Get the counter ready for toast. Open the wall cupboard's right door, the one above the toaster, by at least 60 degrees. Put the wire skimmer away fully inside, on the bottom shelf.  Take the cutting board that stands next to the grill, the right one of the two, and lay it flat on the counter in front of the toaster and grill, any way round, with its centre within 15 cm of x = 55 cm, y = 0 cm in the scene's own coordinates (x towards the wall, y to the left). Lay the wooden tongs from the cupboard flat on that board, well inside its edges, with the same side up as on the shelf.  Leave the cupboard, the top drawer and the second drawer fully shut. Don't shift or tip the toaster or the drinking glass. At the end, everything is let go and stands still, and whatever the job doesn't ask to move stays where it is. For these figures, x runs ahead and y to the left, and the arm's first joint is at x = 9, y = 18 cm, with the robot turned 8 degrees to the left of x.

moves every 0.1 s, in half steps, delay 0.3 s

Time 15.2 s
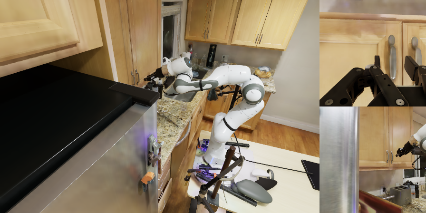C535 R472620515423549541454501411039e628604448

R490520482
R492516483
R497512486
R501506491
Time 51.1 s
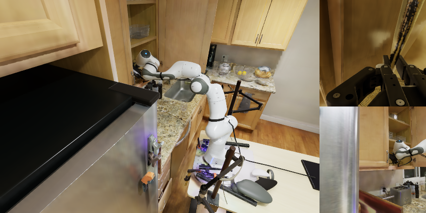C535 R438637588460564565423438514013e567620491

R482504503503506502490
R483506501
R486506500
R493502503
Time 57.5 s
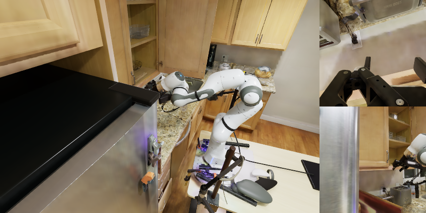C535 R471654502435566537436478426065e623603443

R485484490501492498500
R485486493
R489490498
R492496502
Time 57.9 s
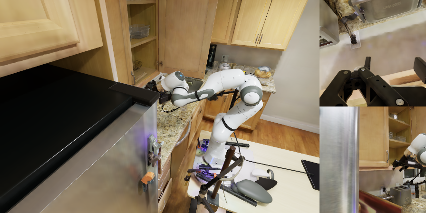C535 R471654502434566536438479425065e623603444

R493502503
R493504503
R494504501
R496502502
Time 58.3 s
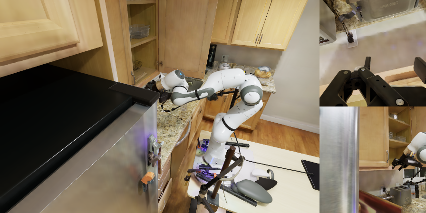C535 R470651501434566535439480423065e623603444

hold
hold
hold
hold
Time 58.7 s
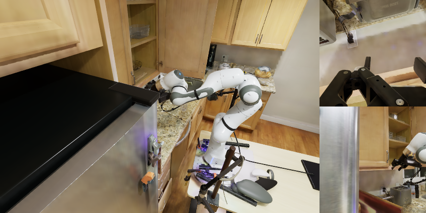C535 R469652501434567534439480423065e622603445

R485510474504496498500e490498496
R446536409511484490500e461492499
R399576316519466481500e420488499
R408570335515470484500e425488500
R391600275516462482500e396488503
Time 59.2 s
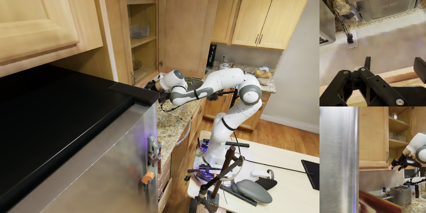C535 R468652500434567534440481422065e621603445

R398614242514454481500e384492505
R424588298511464486500e407496505
R438590291507464488500e409500506
R458564346504474493500e427502506
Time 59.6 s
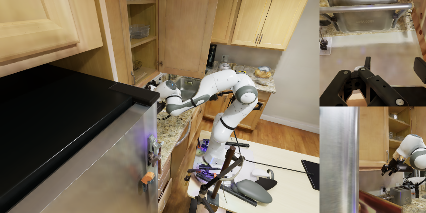C535 R455664470435571527455493411065e611601444

R472540402505484496500e450502504
R483520449501492498500
R489506488
R493500500
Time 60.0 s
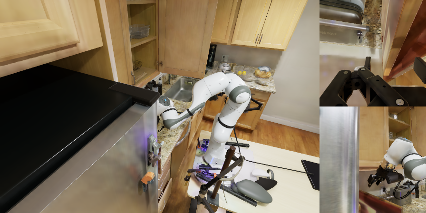C535 R447677439436575518473500404065e600601445

R496500502
hold
hold
hold
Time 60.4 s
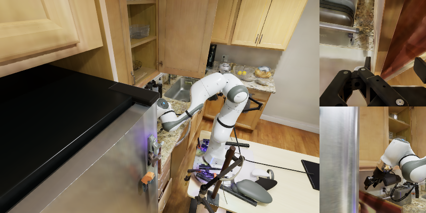C535 R446679435436575516476499403065e597601445

hold
hold
hold
hold
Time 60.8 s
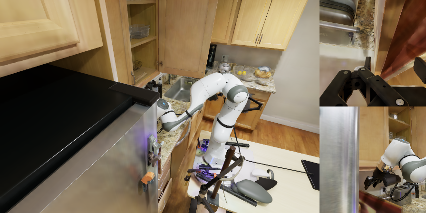C535 R446679435436575516476500403065e597601445

hold
hold
hold
R497506501498500496500
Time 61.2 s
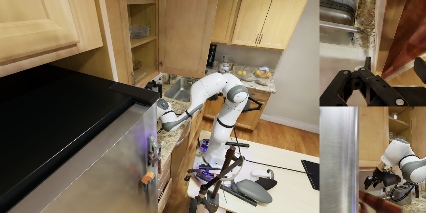C535 R445679435436575517475500403065e597601445

R495512504496502491500
R489530507493502477500
R481544507491500466500
R475556503489498462500
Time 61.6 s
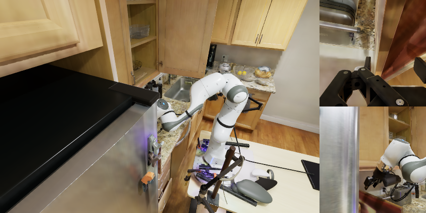C535 R445679435436575517475500403065e596601446

R468564499487496464500
R464566496489494472500
R464566496491494480500
R468558494493494489500
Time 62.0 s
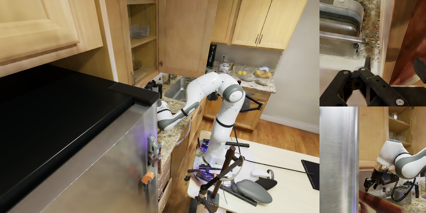C535 R444684438448583517471501404065e590602448

R475550494495494492500
R483534494498494496500
R485522493501494498500
R490510494
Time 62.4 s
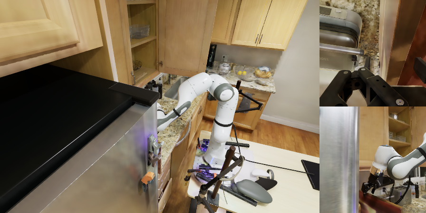C535 R440693439456589513471500404065e580604451

R493504493
R495502492
R497500493
R497502493
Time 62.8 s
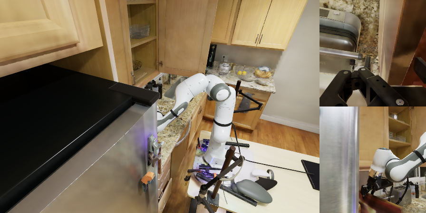C535 R438697440457589513472500404065e577605453

R499502494
R498502496
hold
hold
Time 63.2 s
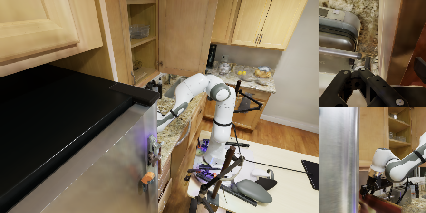C535 R438697439457589513473501404065e576605453

hold
hold
R500500500500498500460
R502500501500500500460
